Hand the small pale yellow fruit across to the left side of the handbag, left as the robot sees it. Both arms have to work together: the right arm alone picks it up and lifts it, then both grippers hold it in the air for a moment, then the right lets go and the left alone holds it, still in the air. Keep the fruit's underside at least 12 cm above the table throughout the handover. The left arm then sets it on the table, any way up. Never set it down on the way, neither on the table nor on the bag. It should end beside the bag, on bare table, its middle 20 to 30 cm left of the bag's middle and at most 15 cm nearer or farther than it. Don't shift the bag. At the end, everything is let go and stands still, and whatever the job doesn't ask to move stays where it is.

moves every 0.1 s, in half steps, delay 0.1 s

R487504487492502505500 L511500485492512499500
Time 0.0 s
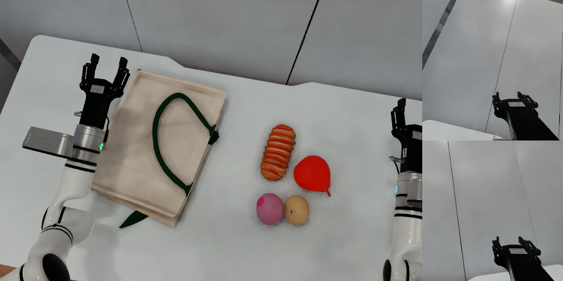C571 R604685335518492598597517484064e580649225 L449676356522479595593474473063e439652246

R475508474487502509500 L521500468481522496500
R470500457480504518500e633434483 L523502449472524499500e536562362
R471496447472506521500e612438475 L533504428468526497500e513548366
R462504443468506523500e586446473 L534500420467530495500e481526391
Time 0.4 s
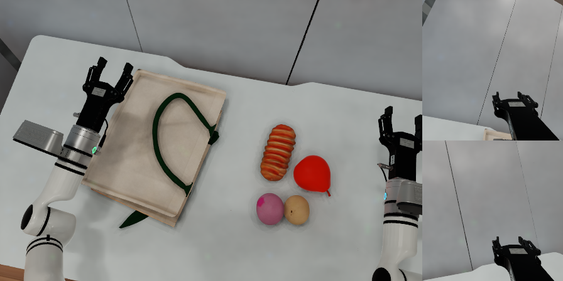C571 R597688330519503598596521481064e595642224 L454675351537488592586467461063e440658234

R460508444468506525500 L523506425472528499500
R463512447470506523500 L518512434474528501500
R463514449472506521500 L524504437476528500500
R459514452472506521500 L526502437476530500500e429484475
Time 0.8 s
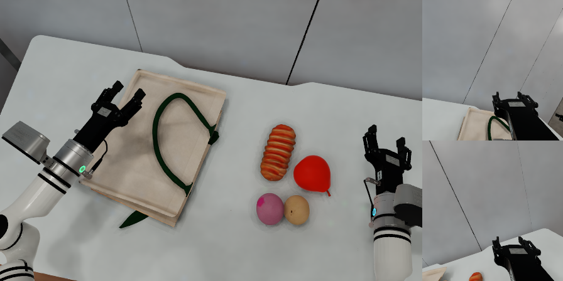C571 R589690321520526595592530473064e606635221 L461675338554502584576455452063e435660221

R459516452470506521500 L528500437476530498500e424478483
R455514452472506521500 L520500438476530498500
R455514452472506521500 L524498439476530498500
R451518455470504521500 L530498439476532498500
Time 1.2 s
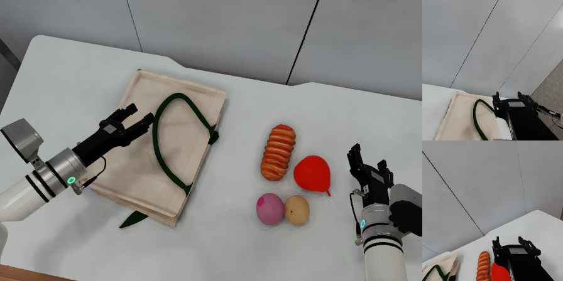C571 R579694309518550585584537461064e608631222 L469675324573515566561442446063e421656218

R451516455472504519500 L532496439476532496500
R453518454472504519500 L532494440476532496500
R451520455470504521500 L532496440476532496500
R451520455470504521500 L534496440475532494500
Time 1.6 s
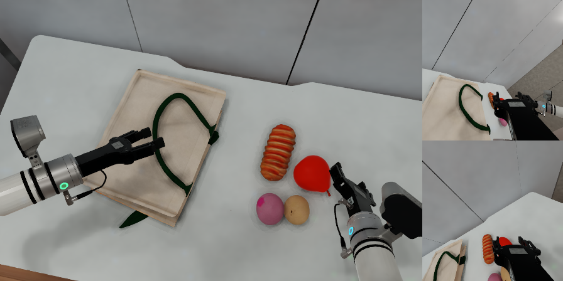C571 R569698300511569571577539450064e608628226 L476675311587523545547430446063e413651222

R451520455472504519500 L534494440475532494500
R451524457472504519500 L536492440475532494500
R452526461474504519500 L533492444478530496500
R467516475483502512500 L521494464488520497500
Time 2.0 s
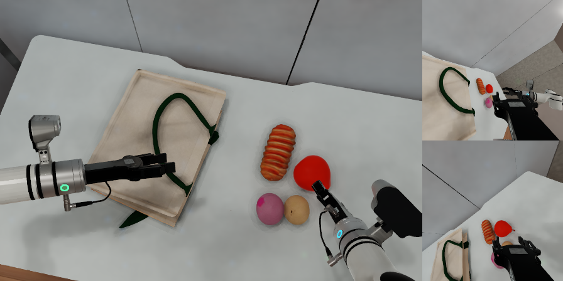C571 R559703291503583555570538439064e606626229 L483674298595525520532419451063e410648230

R474518482485502510500 L517494472490516497500
R474520484485502510500 L519498468486516497500
R474520482485502510500 L519496468488516497500
R479516486489502509500 L514496477490514497500
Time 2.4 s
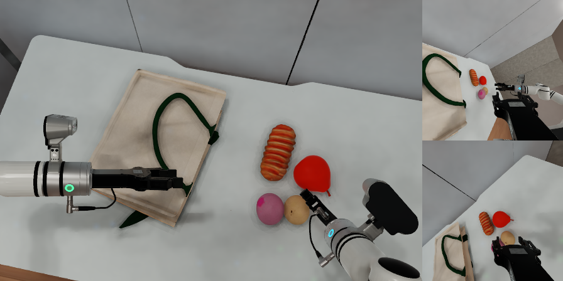C571 R554707286497589545566536434064e605625231 L487673292597525506524414455063e410646235

R487508493493500507500 L509498487494508499500
R492510497494500505500e499494506 L509496489494508499500
R496512500494502503500 L507498485494510499500
R496514500494502503500 L509498485494510499500
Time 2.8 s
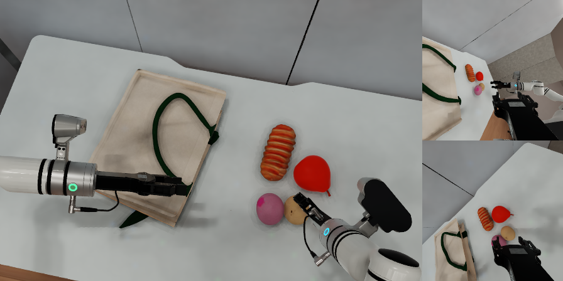C571 R551709285493591540564535432064e605625232 L489673288597523498520411459063e411645238

R494512501 L509496487494508499500
R492512499496500504500 L509496487492508497500
R492512499494500505500 L507498487492510497500
R498508498 L505498491496506498500
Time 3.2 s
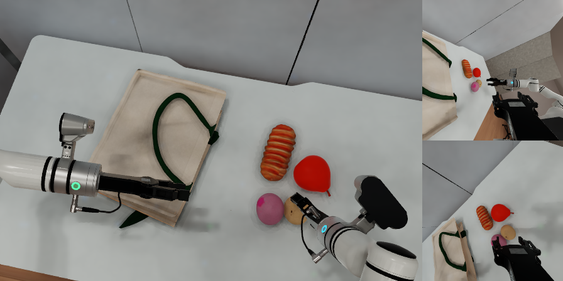C571 R550711285492592538563535431064e604625232 L490673286597522492517409462063e413644241

L504496498
hold
hold
hold
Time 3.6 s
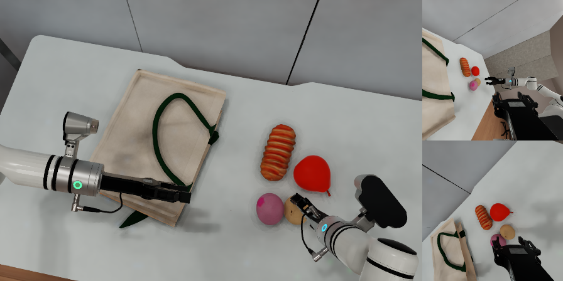C571 R550712285491593537563534430064e604625232 L491672285597521489516408463063e413643243

R504504500506488499500
R510508499512476499500
R521514494514472499500
R526514497518468498500
R528516497518466498500
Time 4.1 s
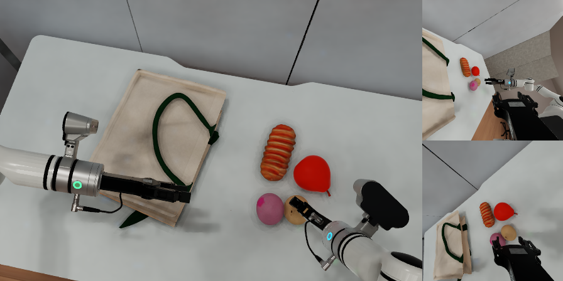C571 R550714285485590541572538442064e608625228 L491673285597521489516408463063e413644243

R528516495518466498500
R526516499518468498500
R526520497518468498500
R520522500518466498500
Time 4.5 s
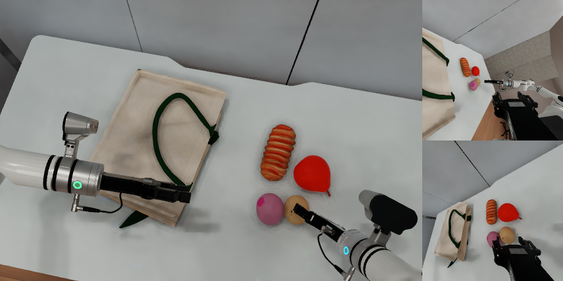C571 R553717285472583549585544472064e615623218 L491673285597521489516408463063e413644243

R518524500518466498500
R511522505518466498500
R506524503516466498500
R498522504518464500500
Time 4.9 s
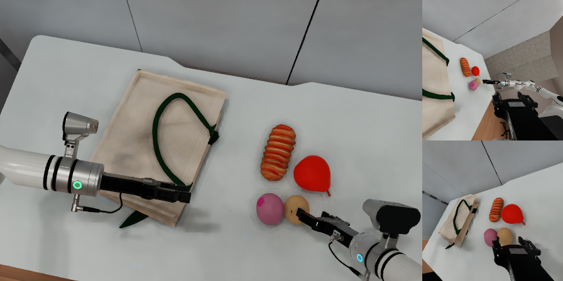C571 R555721285461577551589545501064e617623215 L491673285597521489516408463063e413644243

R491518507518464500500
R486520503516464500500
R482518506518464500500
R480518506518464500500
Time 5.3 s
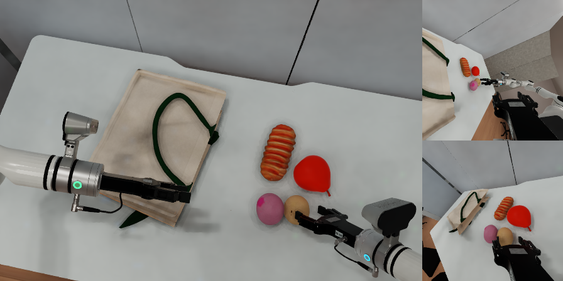C571 R554725287448570549586543530064e615626216 L491673285597521489516408463063e413644243

R479518506516464500500
R484510504510478499500
R484508502508484499500
R486510501508482501500
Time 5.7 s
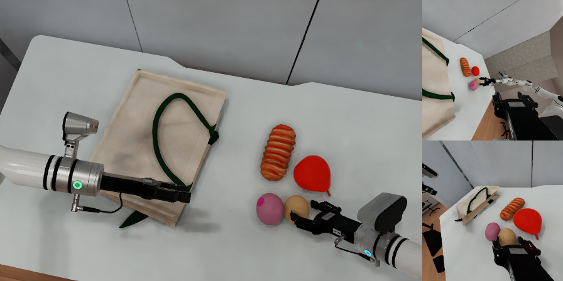C571 R552728288439566544578538550064e609631220 L491673285597521489516408463063e413644243

R488510505508482501500
R484508504504490500500
R484508506
R490506503
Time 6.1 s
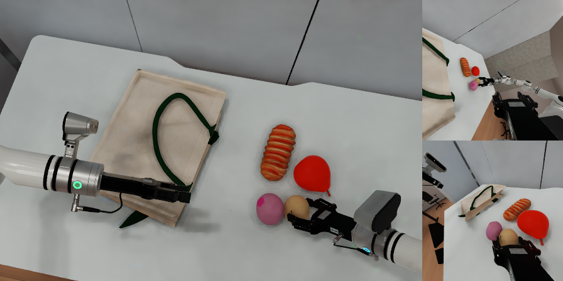C571 R550729289436564541573535558064e605634222 L491673285597521489516408463063e413644243

R494506501
R496506500
R498506500500498500460
R498502500500498500460
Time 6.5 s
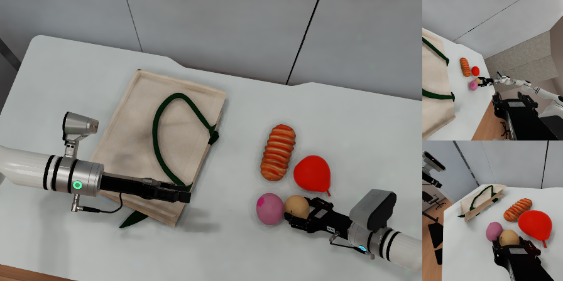C571 R549730290436564541573535558061e604635223 L491673285597521489516408463063e413644243

R498502498500500500460
R500502498500500500460
R502502498500500500460
R500502498500500500460
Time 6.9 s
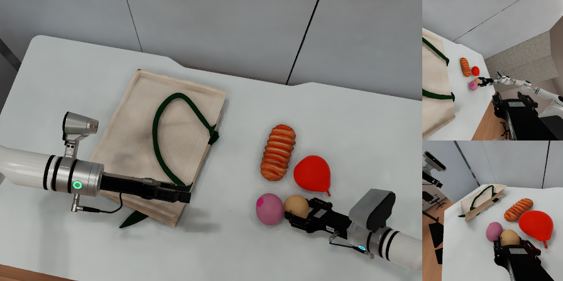C571 R548730290435564541573535559056e604636223 L491673285597521489516408463063e413644243

hold
hold
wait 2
R502482498506494499490
R502464496514488499490
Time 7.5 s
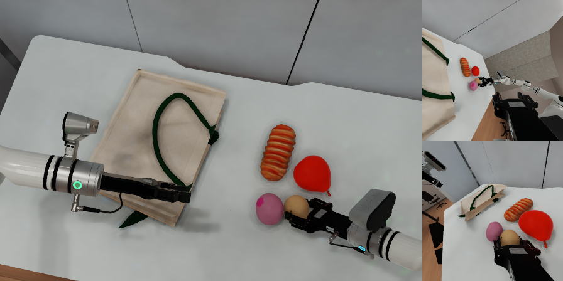C571 R548730290435564541572535560056e604635223 L491673285597521489516408463063e413644243

R496436496524482500490
R487420493528478499490
R471410493530476499490
R459408492532476497490
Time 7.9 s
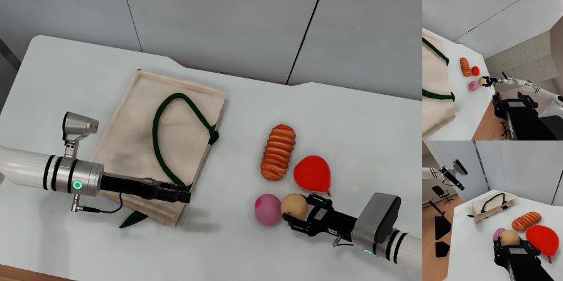C571 R544717288429556542562523575056e610631220 L491673285597521489516408463063e413644243

R445412489532476497490
R439418490530476497490
R433422493530476499490
R427422493532474499490
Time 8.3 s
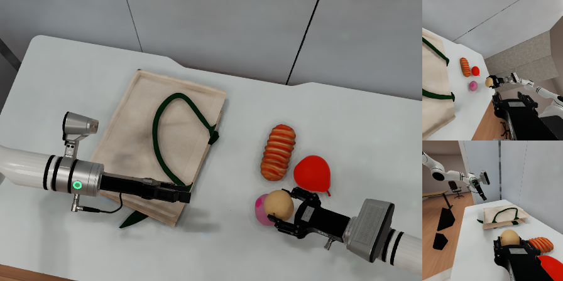C571 R531699286422548540548504588056e614625217 L491673285597521489516408463063e413644243

R421426492532474499490
R417426492532474499490
R421434492532474499490
R423440492532474499490e484508520
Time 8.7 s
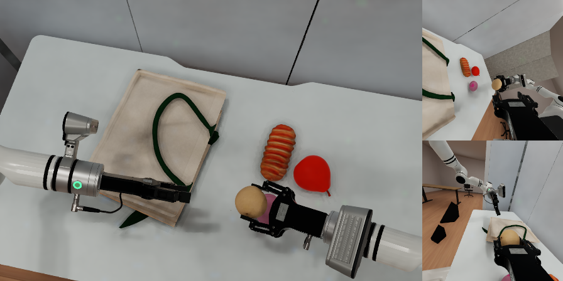C571 R516685284416540536531482593056e614623220 L491673285597521489516408463063e413644243

R441456494526480499490e486510518
R453468493520484498490
R476484496510492499490
R490492499
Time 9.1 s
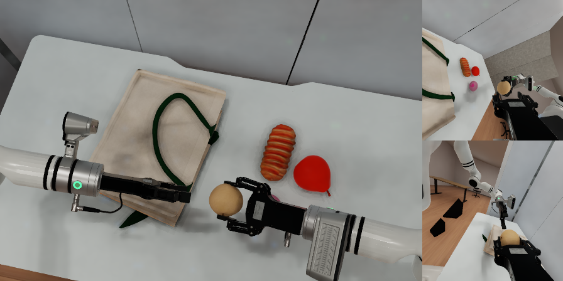C571 R505677283412535531519467592056e612624223 L491673285597521489516408463063e413644243

hold
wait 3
L528508497
L550512495
L547512491
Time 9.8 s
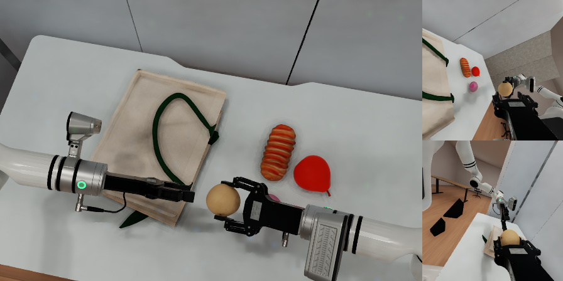C571 R504676283411535531518466592056e611624224 L494673285597521489516409463063e414644243

L538510494
L534508495
L532506495
L526506495
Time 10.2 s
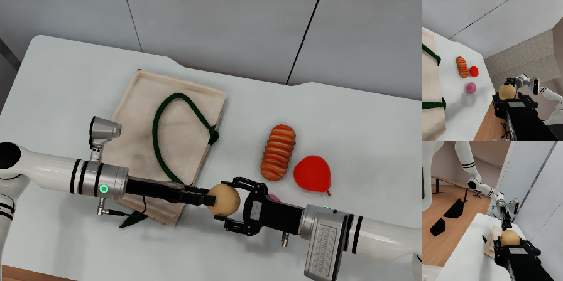C571 R504676283411535531518466592056e611624224 L501675284597521489516408463063e417647241

L522506496
L518504496
L516504496
L518504496
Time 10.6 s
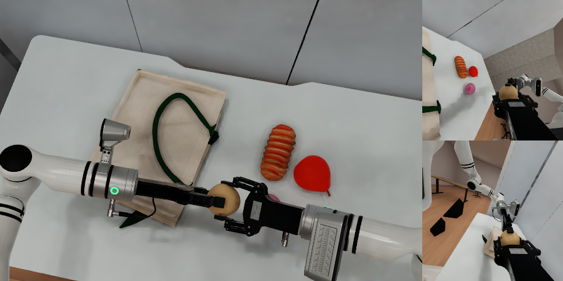C571 R504676283411535531518466592056e611624224 L505676283597521489516408463063e419648241

L518504496
L514504499
L508502499500500500460
L504500500500502500460
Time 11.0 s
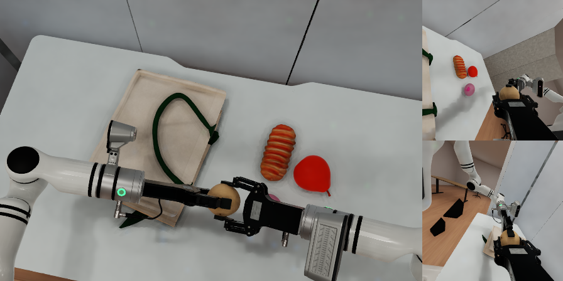C571 R504676283412535531518466592056e611624224 L508676283597521489516408463059e420649241

L502502498500502500460
L502500498500500500460
L502500498500500500460
hold
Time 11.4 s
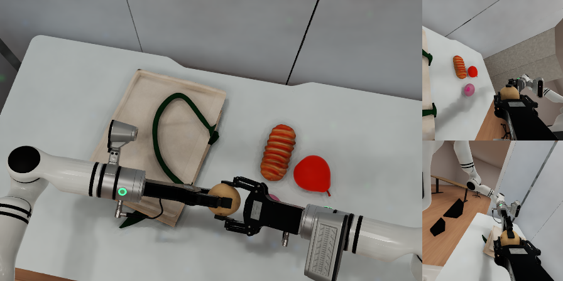C571 R504676283412535531518466592056e611624224 L508676283597521489516408463054e420649241

hold
hold
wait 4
R500500498500498500514
R500500498500498500508
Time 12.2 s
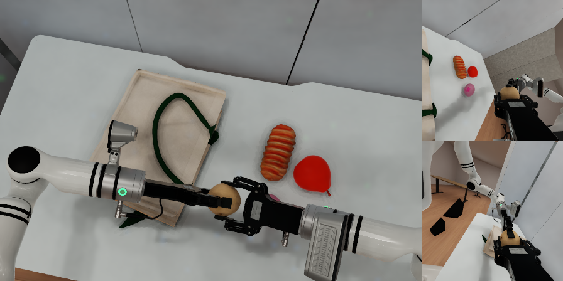C571 R504676283412535531518466592056e611624224 L508677283597521489516408463054e420649241

R500500498500500500507
hold
R502504502
R502502502
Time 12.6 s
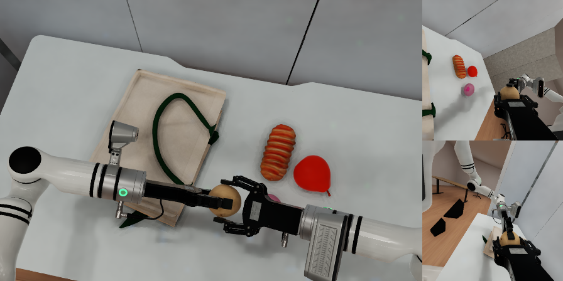C571 R504676283411535530518466592062e611624224 L508677283597521489516408463054e420649241

hold
R516490494 L471500507505496508490
R531478489 L441500512507490513490
R526484495 L451502511505492510490
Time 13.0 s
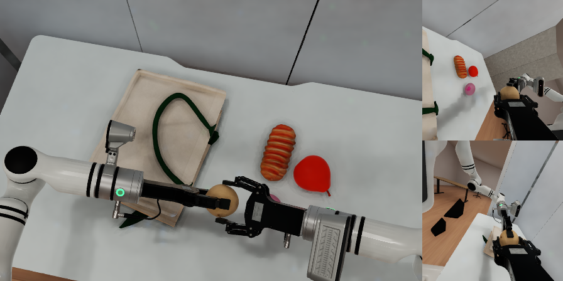C571 R505675283411535530518466592062e612623224 L507676283597523489517409462054e419649240

R528484495 L449510513505490510490
R533476491 L437508516509488513490
R541470490 L422512522510484517490
R527484493 L449510513505490512490
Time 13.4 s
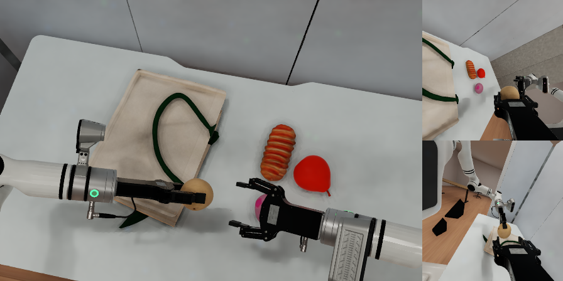C571 R511670281411535530518466592062e616619220 L494677286595532499529414459054e412647235

R521488494 L451512515505490512490
R521484494 L440512520510488515490
R525480493 L424516526510484519490
R518488496 L451512515505490512490
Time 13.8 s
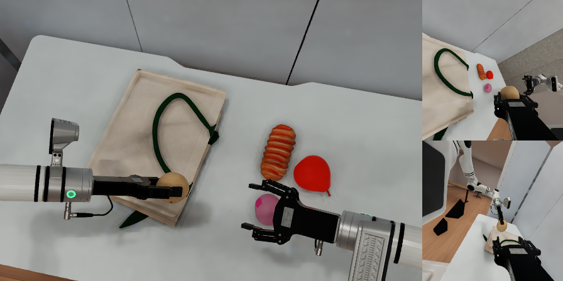C571 R516667279411535530518466592062e619615217 L483679290591541508540419457054e407644231

R508496499 L451512517505490512490
L440516522510486515490
L426520527512484519490
L453514515505490512490
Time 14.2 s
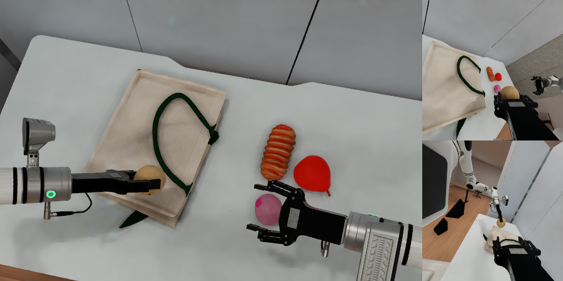C571 R517666279411535530518466592062e620614216 L472682294586548518551426456054e403642227

L453514517505490512490
L442518522510488515490
L429524529510484517490
L453516517505490512490
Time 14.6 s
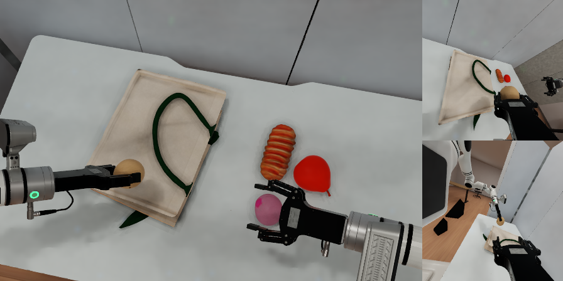C571 R518666279411535530518466592062e620613216 L462685298579555527561434457054e400641223

L453516517507490511490
L442520524510488515490
L430526527510486517490
L455516517505492512490
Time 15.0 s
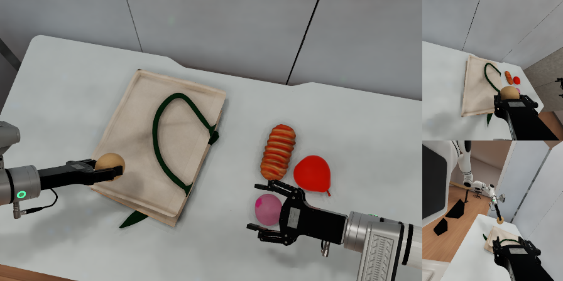C571 R518666279411535530518466592062e620613216 L451689303571560536570442458054e399640220

L455518517505490512490
L444524526510486515490
L433530529510484517490
L459518516505490510490
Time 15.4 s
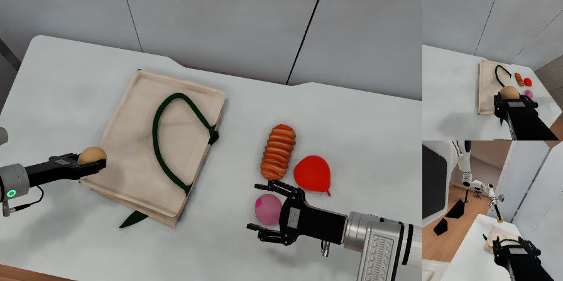C571 R517666279411535530518466592062e620613216 L441694307562565545579452461053e398639218

L457520516507490509490
L446528523509488513490
L434536527508484517490
L459520516505490512490
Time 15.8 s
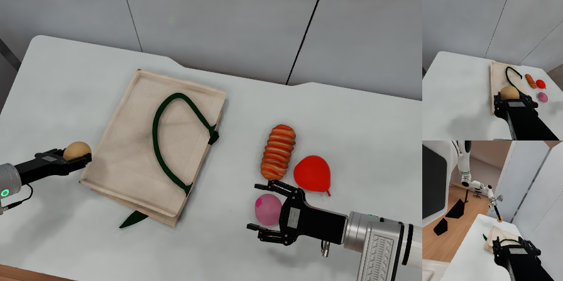C571 R517666279411535530518466592062e620613216 L431698312552567553585461465053e399640217

L461522516507490509490
L448532523509488513490
L436540526508484517490
L461524516505490510490
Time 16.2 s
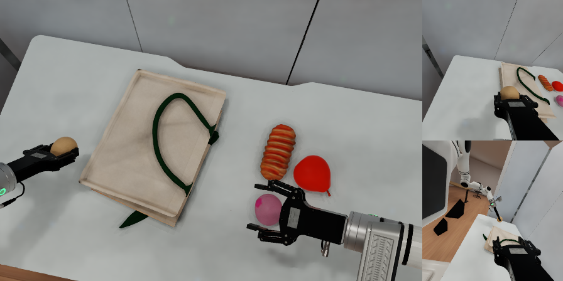C571 R517666279411535530518466592062e620613216 L422704317541568560591471470053e401642216

L467528515507492509490
L456538522509488513490
L446544527510484517490
L468526517505490510490
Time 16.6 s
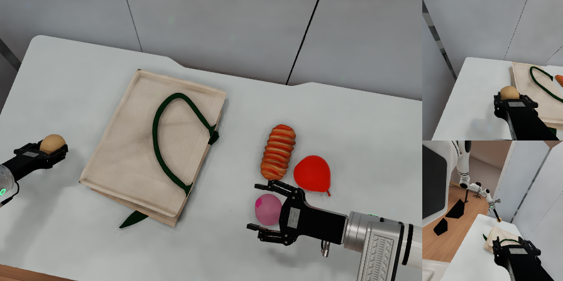C571 R517666279411535530518466592062e620613216 L412711321530568567595482476053e404645215

L473532515507490509490
L468540519509490513490
L469546515507488511490
L476534517507490509490
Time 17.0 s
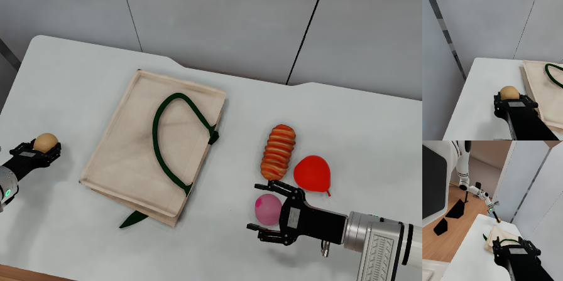C571 R517666279411535530518466592062e620613216 L406718324519567572598492482053e408648216

L487520509502494504490
L495518507502496502490
L493518507504496504490
L496520502502494504490
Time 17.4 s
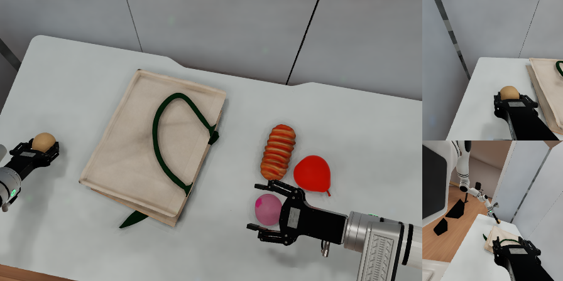C571 R517666279411535530518466592062e620613216 L402723326513566574599497486053e411651218

L498516502
L498514504502498504490
L496514504
L496514504502496502490
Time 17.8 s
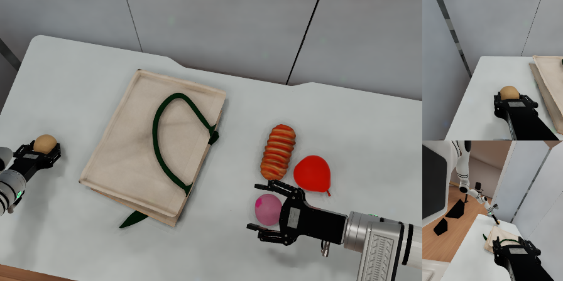C571 R517666279411535530518466592062e620613216 L402727326510565575599499488053e413652218

L496512502
L498508502
hold
hold
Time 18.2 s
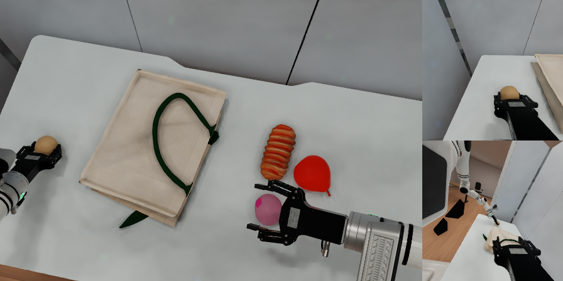C571 R518666279411535530518466592062e620613216 L401729326508565576599500489053e414653219

hold
hold
L498498500502500500514
L500500500502500500511
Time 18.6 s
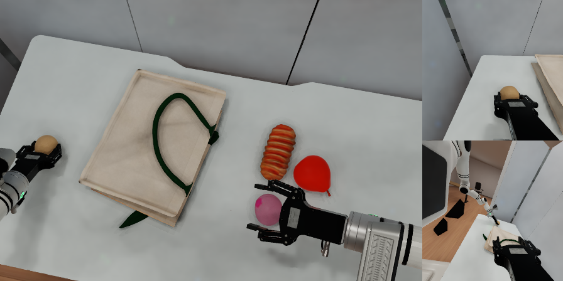C571 R518666279411535530518466592062e620613216 L401729327508565576599500489054e415653220

L502502498500498500509
hold
hold
hold
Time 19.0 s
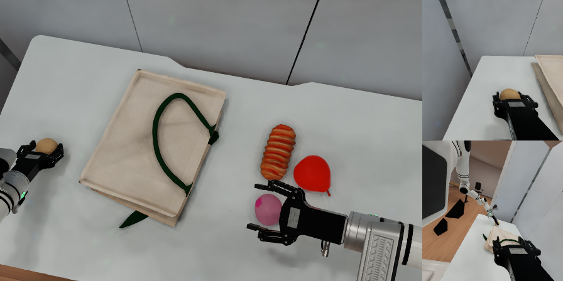C571 R518666279411535530518466592062e620613216 L401729327508564576599500490062e415653219

hold
L498474476
L495446454
L486422437
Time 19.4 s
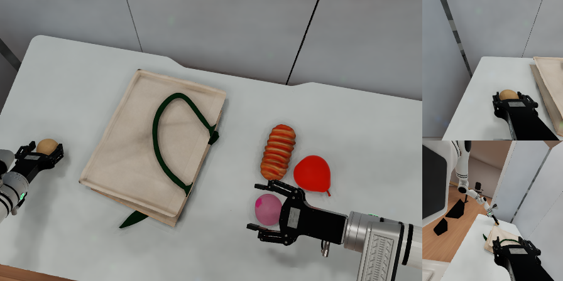C571 R518666279411535530518466592062e620613216 L402725325508564577600499490062e414652215

L481412434
L483424451
L486446465
L494472484
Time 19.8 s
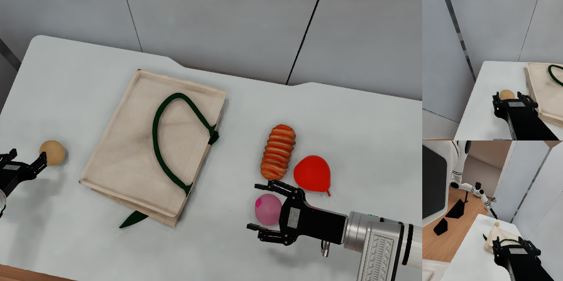C571 R518666279411535530518466592062e620613216 L400709315508564576600499490062e410649201

L495490494
hold
hold
hold
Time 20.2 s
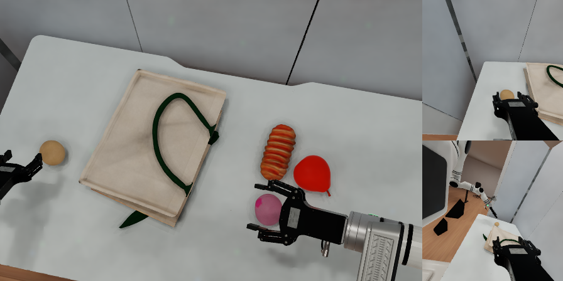C571 R518666279411535530518466592062e620613216 L400707313507564576599500490062e409647199

hold
hold
hold
hold
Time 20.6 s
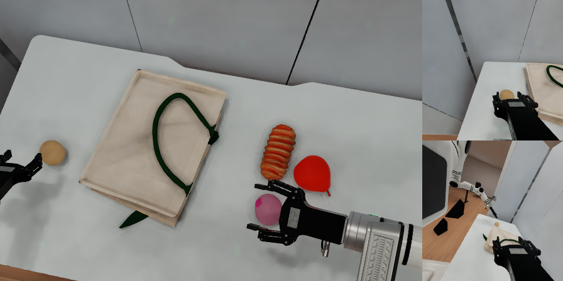C571 R518666279411535530518466592062e620613216 L400706313507564576599500490062e409647199

hold
hold
hold
hold
